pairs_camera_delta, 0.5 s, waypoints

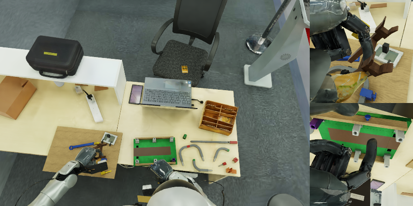R -17 384 1117, -42 38 82, -59 -80 7, 36, tips 26 106 127, 18 148 136, 2 107 74, -19 110 78, -39 109 74. L -297 302 1154, 42 40 82, 0 90 -44, 10, tips 56 -119 110, 55 -136 127, 28 -105 68, 7 -114 72, -12 -119 68. Camera 1320, 1 -46 -89

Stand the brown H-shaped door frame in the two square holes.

R: position x=+0 y=+0 z=+0 grip=+5 thumb thumb_x=+0 thumb_y=+0 thumb_z=+0 ring ring_x=+0 ring_y=+0 ring_z=+0 | L: position x=+164 y=-30 z=-2 rotation rx=+0.2 ry=+29.6 rz=-17.3 grip=-10 thumb thumb_x=+0 thumb_y=+0 thumb_z=+0 index index_x=+0 index_y=+0 index_z=+0 ring ring_x=+0 ring_y=+0 ring_z=+0
